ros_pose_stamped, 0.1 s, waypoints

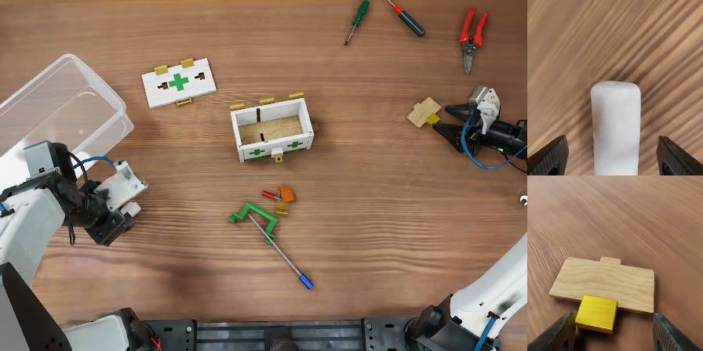R 431 -365 16, 57 68 -46, 77 -64 2, 48. L 229 305 25, 13 -14 -98, -73 -69 0, 54. Camera 62 27 786, 31 0 -95, -2 -100 0
right_pose: {position: {x: 0.4306, y: -0.3649, z: 0.0165}, orientation: {x: -0.770, y: -0.368, z: -0.475, w: 0.214}}
right_gripper: {position: 0.0477}
left_pose: {position: {x: 0.2294, y: 0.3052, z: 0.0250}, orientation: {x: 0.914, y: -0.394, z: 0.090, w: 0.038}}
left_gripper: {position: 0.0543}

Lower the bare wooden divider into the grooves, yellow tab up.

right_pose: {position: {x: 0.4264, y: -0.3553, z: 0.0140}, orientation: {x: -0.772, y: -0.364, z: -0.467, w: 0.231}}
right_gripper: {position: 0.0483}
left_pose: {position: {x: 0.2276, y: 0.3019, z: 0.0233}, orientation: {x: 0.913, y: -0.397, z: 0.087, w: 0.036}}
left_gripper: {position: 0.0551}
